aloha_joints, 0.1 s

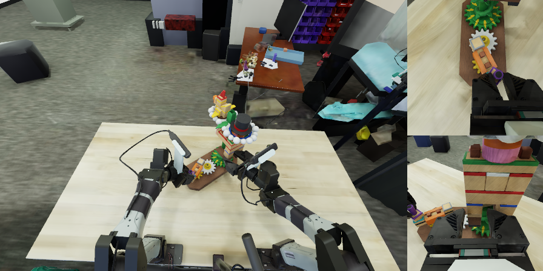R joints 19 76 32 31 -18 -3, 384 -48 178, 77 60 -21, 61 -79 -1, 47. L joints -2 71 50 -36 33 41, 309 136 133, 44 -56 -70, -79 -61 0, 18. Camera -58 76 865, 63 1 -78, 4 -100 2
[-0.032, 1.246, 0.873, -0.627, 0.579, 0.715, 0.19, 0.339, 1.321, 0.565, 0.537, -0.318, -0.060, 0.50]

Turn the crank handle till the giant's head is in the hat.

[0.026, 1.335, 0.947, -0.650, 0.613, 0.780, 0.16, 0.335, 1.318, 0.574, 0.522, -0.317, -0.059, 0.49]
